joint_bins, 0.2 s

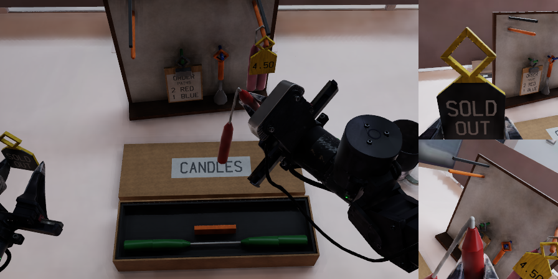R joints 26 85 47 38 -16 -27, 399 -51 248, 73 68 -5, 63 -64 43, 16. L joints -4 41 13 29 6 -1, 309 266 219, 99 -16 0, -16 -99 0, 43. Camera 4 -1 721, 58 2 -82, 2 -100 -1

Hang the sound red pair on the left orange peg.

121 140 124 156 117 137 0 128 128 128 128 128 128 0
